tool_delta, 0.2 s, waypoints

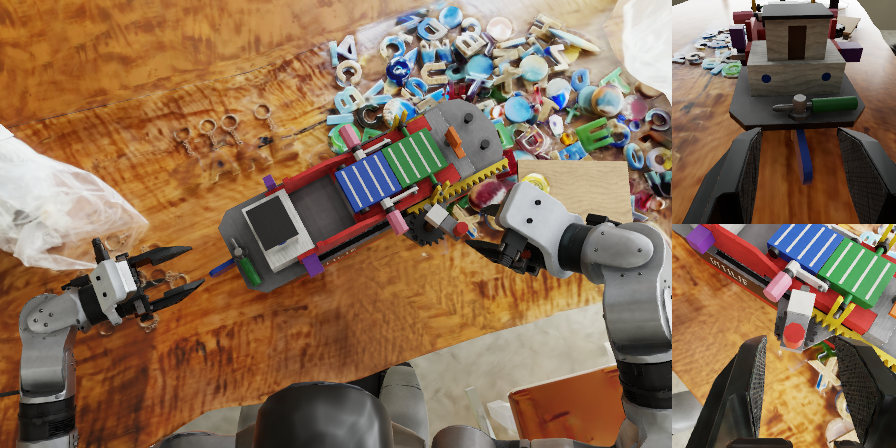R 165 658 147, -65 68 34, 46 0 89, 36. L -184 741 116, 89 21 41, 41 2 -91, 40. Camera 846, 0 97 23, 100 0 0

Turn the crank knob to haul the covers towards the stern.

R498499508500501500501 L500500500500500500501
